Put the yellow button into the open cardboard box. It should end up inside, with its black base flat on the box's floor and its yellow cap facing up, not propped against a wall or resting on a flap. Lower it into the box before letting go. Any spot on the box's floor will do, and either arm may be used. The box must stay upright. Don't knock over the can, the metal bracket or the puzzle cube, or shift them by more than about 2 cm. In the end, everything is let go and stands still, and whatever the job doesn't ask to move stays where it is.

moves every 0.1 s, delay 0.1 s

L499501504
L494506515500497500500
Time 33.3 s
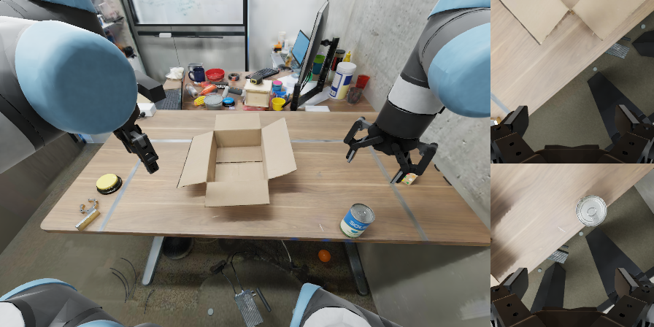C547 R567586325498600496573499432085 L442581329501600502573501432085

L486513532500494500500
L475523552499489500500
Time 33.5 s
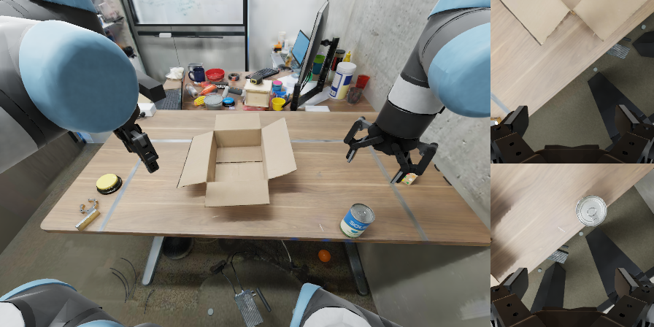C547 R567586325498600496573499432085 L442581331501600502574501433085

L459536571499485500500
L440551585499482500500
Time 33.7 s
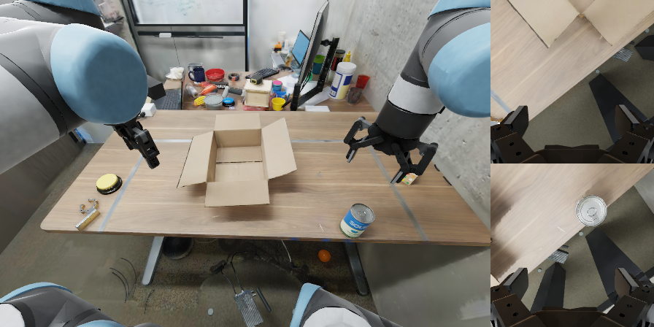C547 R567586325498600496573499432085 L439583336500600502576501435085

L419567593499479500500
L431557572499483500500
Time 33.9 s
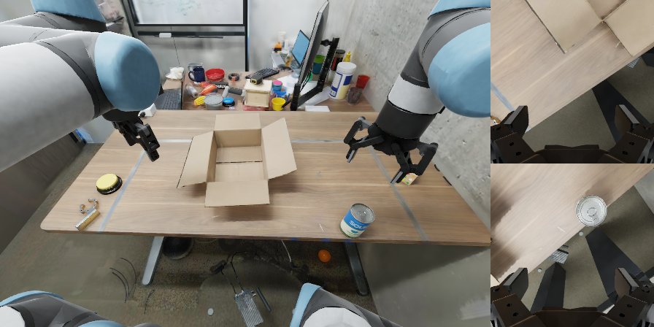C547 R567586325498600496573499432085 L433588346500600502581501441085

L414569569499482500500
L398580563499481500500
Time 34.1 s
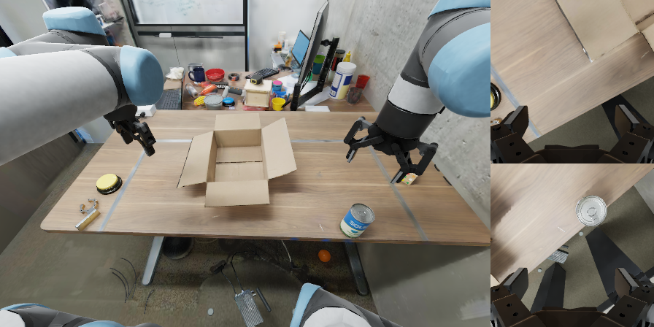C547 R567586325498600496573499432085 L424596357500600502585501448085

L416566547499485500500
L400579542499483500500
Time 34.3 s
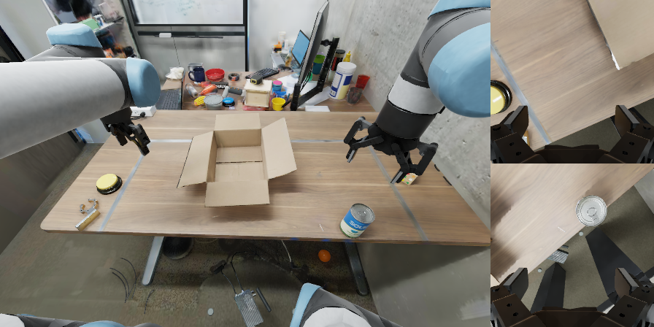C547 R567586325498600496573499432085 L414604364500600501589501454085

L390588532499483500500
L411572521499486500500
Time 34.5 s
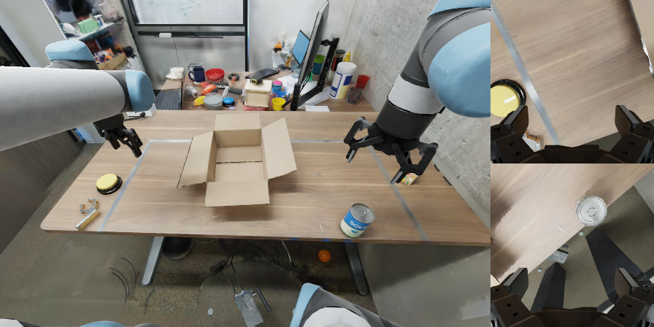C547 R567586325498600496573499432085 L402613370500600501592501461085

L405578513499486500500
L408577505499486500500
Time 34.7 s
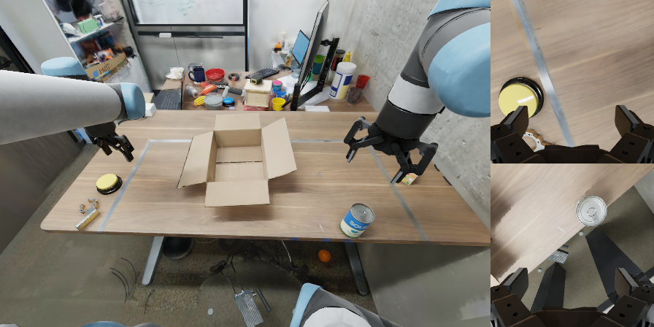C547 R567586325498600496573499432085 L390622374500600501594501467085

L413574499499487500500
L429562496499490500500
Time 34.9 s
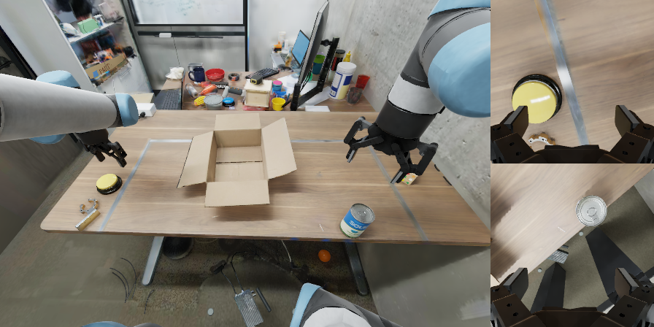C547 R567586325498600496573499432085 L379631375500600501596501472085

L451543495499493500500
L471527496499496500500
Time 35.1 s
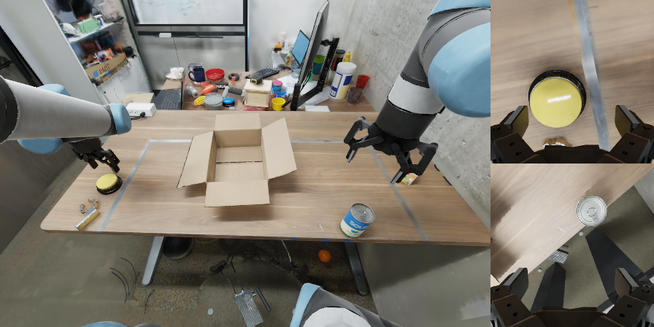C547 R567586325498600496573499432085 L370639375500600500597500477085

L485515497
L493508498
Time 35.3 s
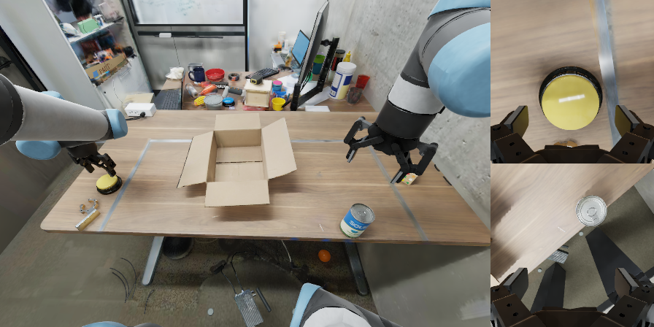C547 R567586325498600496573499432085 L366643374500600500598500479085

L497505498
L498503499
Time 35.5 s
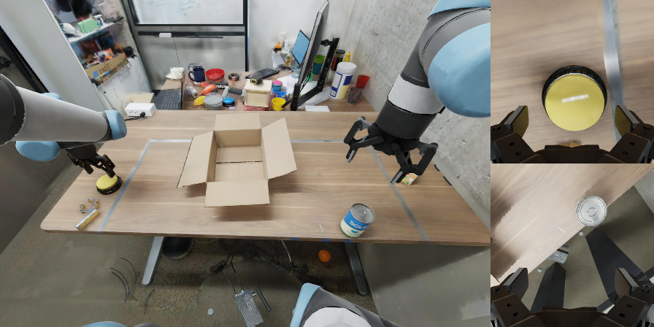C547 R567586325498600496573499432085 L365644374500600500598500479085

L499502499
hold
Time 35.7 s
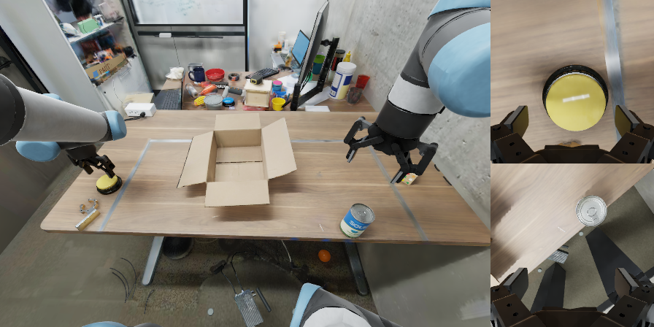C547 R567586325498600496573499432085 L364644374500600500598500479085

hold
hold
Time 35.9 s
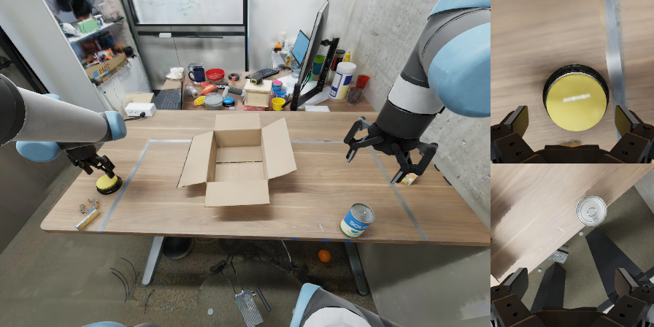C547 R567586325498600496573499432085 L364644374500600500598500479085

hold
L502504499
L503507497
L504509497
L504511496
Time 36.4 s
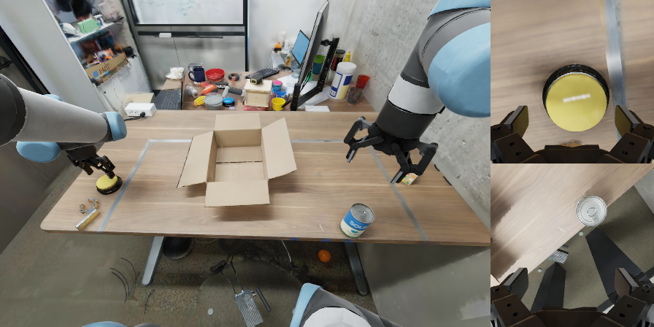C547 R567586325498600496573499432085 L364645374500600500598500479085

L504512497
L503512497
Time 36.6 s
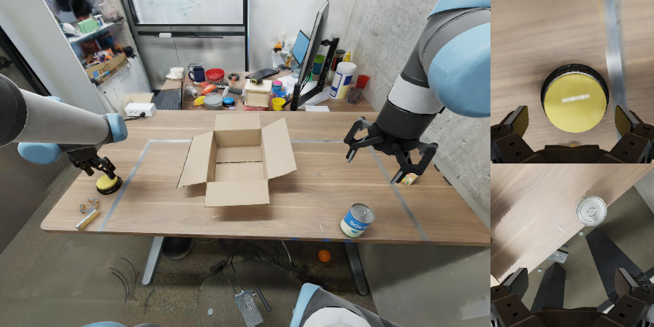C547 R567586325498600496573499432085 L365646373500600500598500479085

L503512498
L503511498
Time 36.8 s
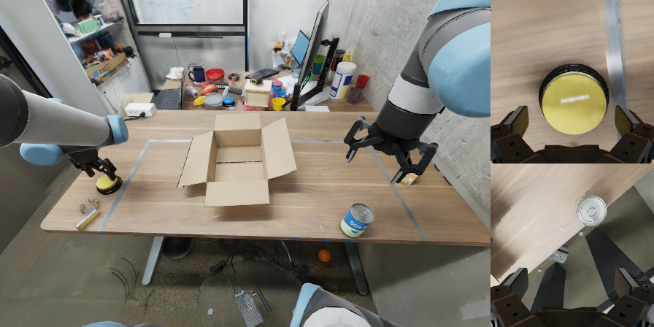C547 R567586325498600496573499432085 L365647373500600500598500479085

L502511499
L502510499
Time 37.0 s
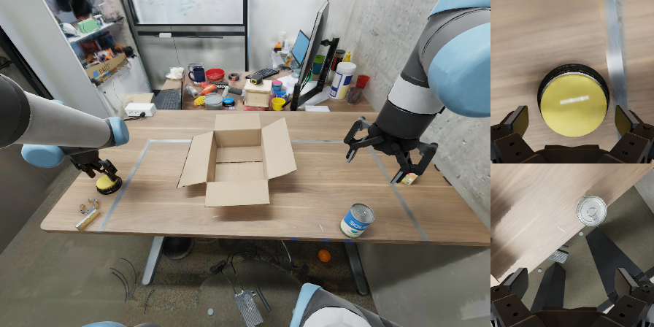C547 R567586325498600496573499432085 L365649373500600500598500479085

L502509499
L502508499
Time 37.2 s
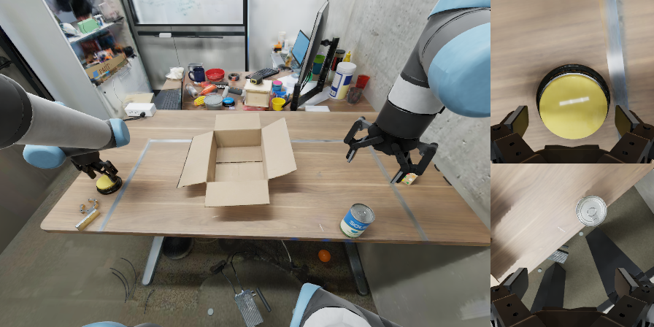C547 R567586325498600496573499432085 L365650373500600500598500479085

L502508499
L502506499
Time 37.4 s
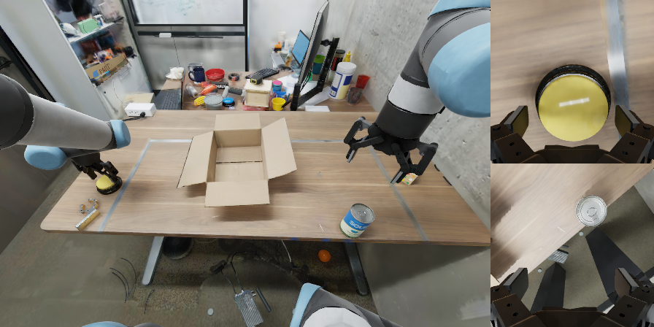C547 R567586325498600496573499432085 L365650373500600500598500479085

L502506499
L502506499
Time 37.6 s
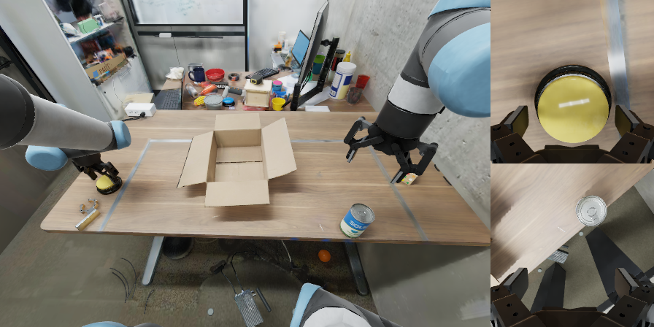C547 R567586325498600496573499432085 L365651373500600500598500479085

L502506499
L501506499
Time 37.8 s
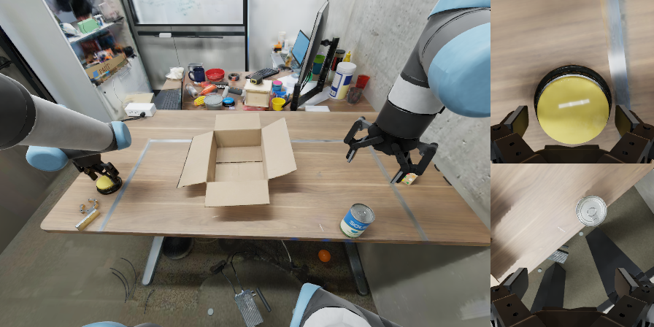C547 R567586325498600496573499432085 L365652373500600500598500479085

L501505499
L501505499
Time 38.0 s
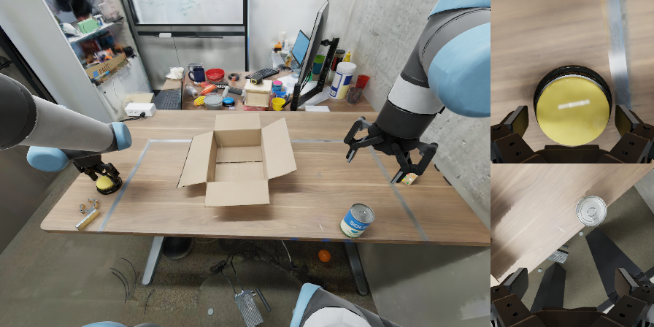C547 R567586325498600496573499432085 L365652373500600500598500479085

L501505499
L501505499
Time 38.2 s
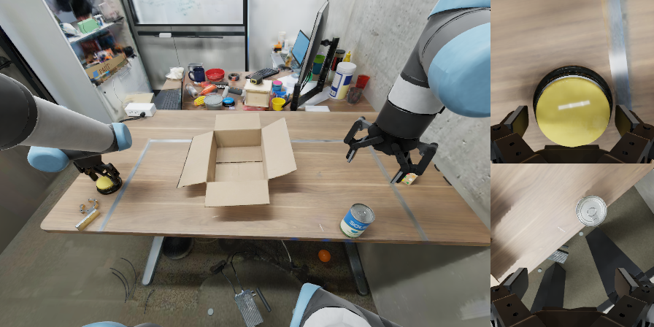C547 R567586325498600496573499432085 L365653373500600500598500479085

L502506499
L502506499
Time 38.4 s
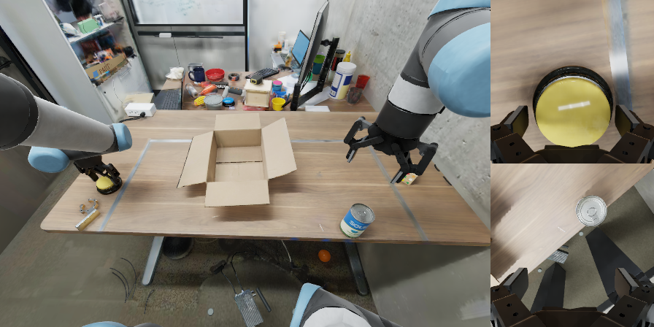C547 R567586325498600496573499432085 L365653373500600500598500479085

L502505499
L501504499
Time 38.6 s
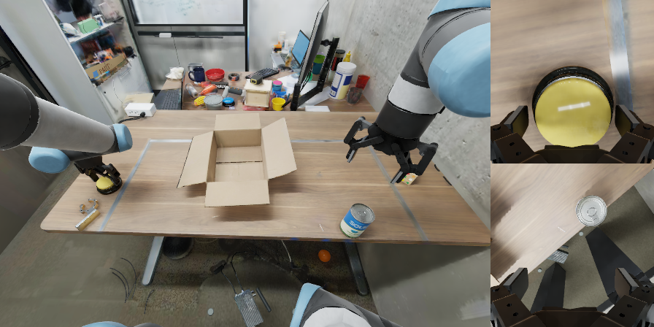C547 R567586325498600496573499432085 L365654373500600500598500479085

L501503499
L501502499
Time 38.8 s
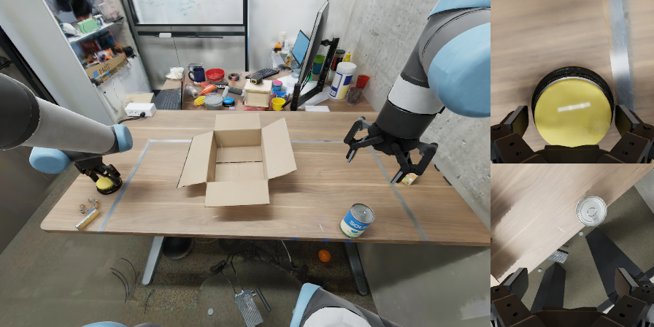C547 R567586325498600496573499432085 L365654373500600500598500479085

L501501499
hold
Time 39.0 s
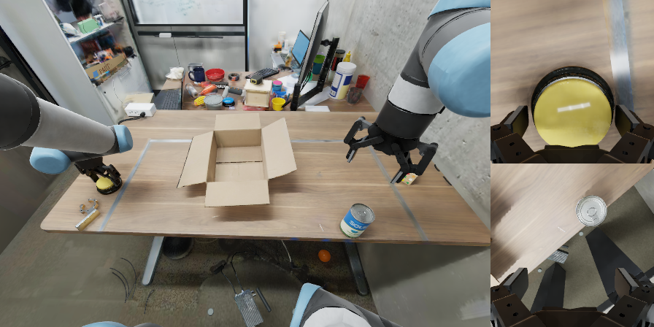C547 R567586325498600496573499432085 L365654373500600500598500479085

hold
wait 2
L500499501501500500460
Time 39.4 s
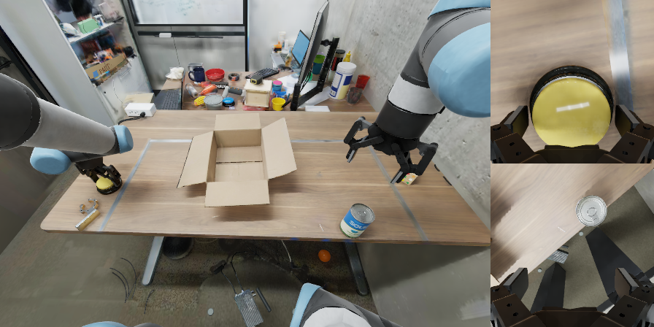C547 R567586325498600496573499432085 L365655372500600499598500479085

L500499501501500500460
L500499501501500500460
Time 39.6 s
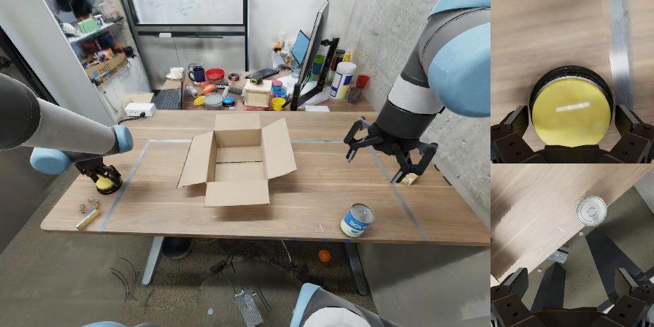C547 R567586325498600496573499432085 L365655372500600500598500479085

hold
L500499500500500500460
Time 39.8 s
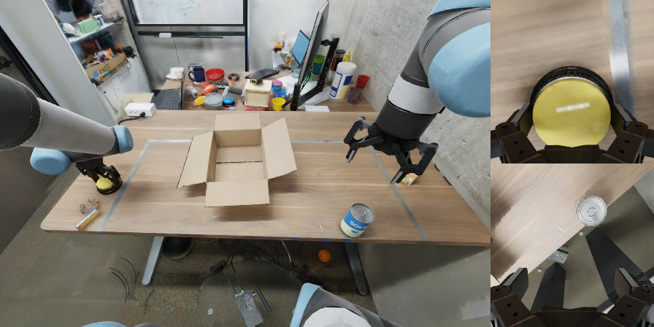C547 R567586325498600496573499432085 L365655373500600500598500479075

L500499500500500500460
L506489502500501500460
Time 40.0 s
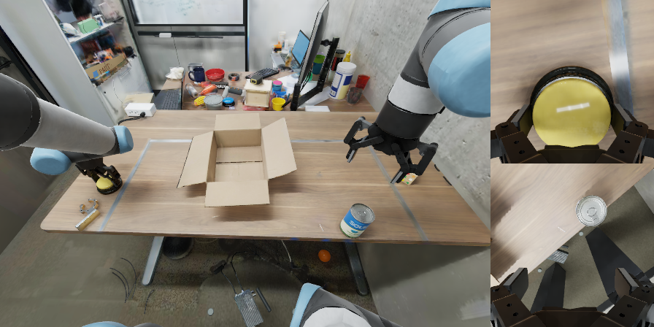C547 R567586325498600496573499432085 L365655373500600500598500479075

L521462508500505500490
L541428512500510500490
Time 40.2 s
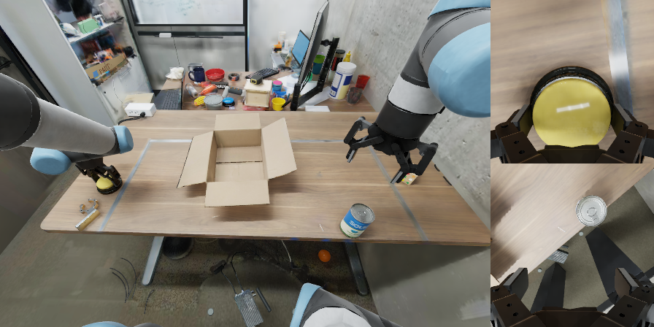C547 R567586325498600496573499432085 L366654373500600500598500479075

L559398513500514500490
L551411510500513500490
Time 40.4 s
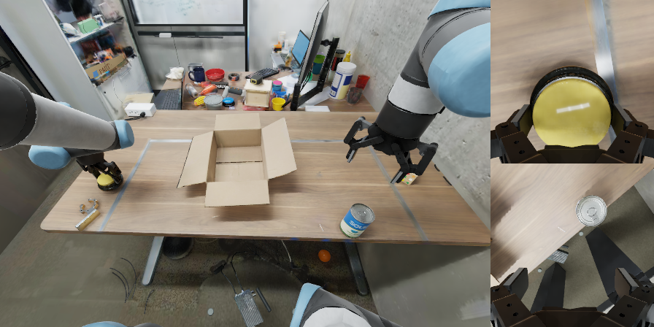C547 R567586325498600496573499432085 L370647374500600500597500476075

L554408505500513500490
L545424501500511500490
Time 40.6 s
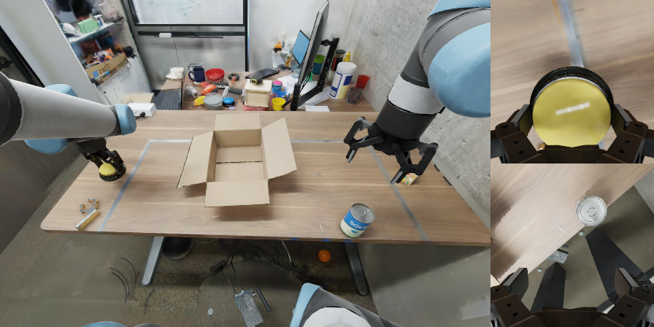C547 R567586325498600496573499432085 L377635375500600500595500470075

L533444499500508500490
L521463499500505500490
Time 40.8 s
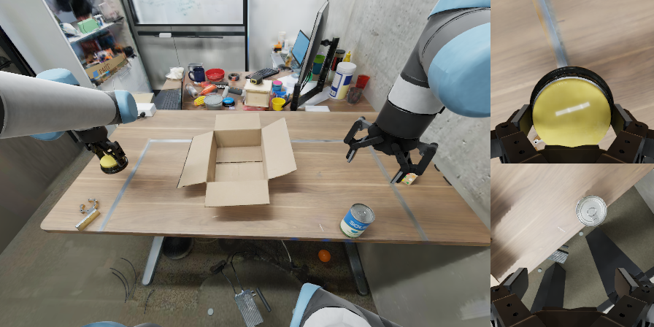C547 R567586325498600496573499432085 L383626375500600499594500466075

L512478500
L506488501
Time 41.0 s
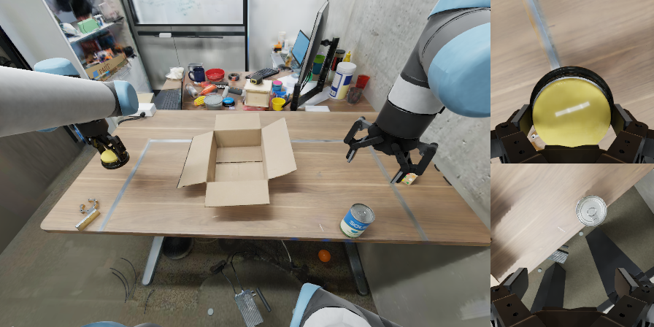C547 R567586325498600496573499432085 L386621375500600499593500463075

L503493501
L501495501
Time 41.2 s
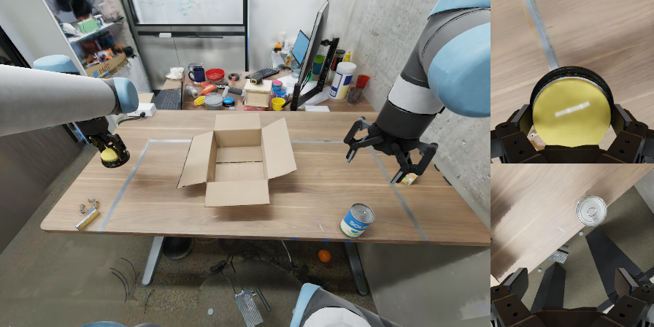C547 R567586325498600496573499432085 L386620375500600499593500463075

L500496501
L500497501
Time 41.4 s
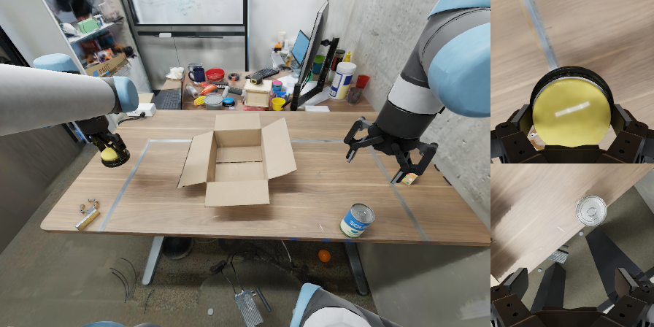C547 R567586325498600496573499432085 L387619375500600499593500463075

hold
hold
